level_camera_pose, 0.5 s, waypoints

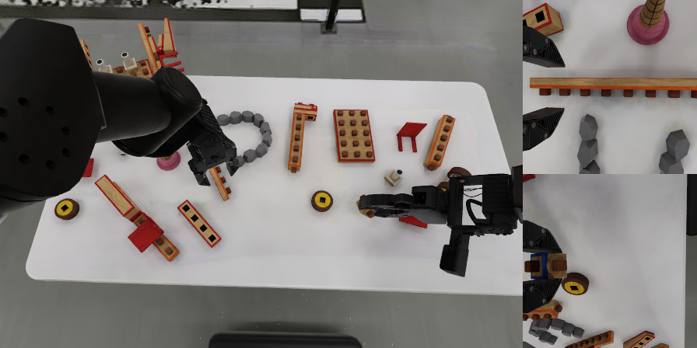R 245 678 204, -65 73 20, -72 -68 16, 31. L -104 687 285, 0 100 0, 90 0 45, 53. Camera 740, 0 92 39, 100 0 0
R561669301435573520428432516031 L474672321500600500590500545053

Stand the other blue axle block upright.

R560668297429568518447432550000 L474672321500600500590500544053
